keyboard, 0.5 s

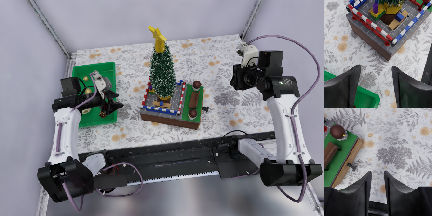R 293 628 447, -23 66 71, 95 -1 32, 23. L -204 675 390, 80 38 46, 50 -1 -87, 53. Camera 881, -2 89 46, 100 2 0

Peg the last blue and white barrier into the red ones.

R> d1
